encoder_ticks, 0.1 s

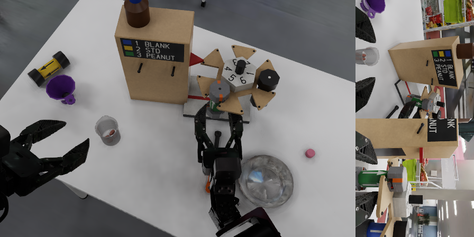R joints -25 -16 65 -74 -26 -20 -29, 541 74 109, 90 43 0, 43 -90 1, 49. L joints 58 20 36 -158 38 39 -4, 317 304 189, 85 -14 -50, -17 -99 -1, 61. Camera 158 -4 826, 39 19 -90, 43 -90 0
1766,1863,2785,1203,1757,1816,1723,49,2707,2275,2452,251,2480,2487,2003,61

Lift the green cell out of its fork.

1756,1879,2781,1227,1752,1816,1731,50,2707,2275,2452,251,2480,2487,2003,61
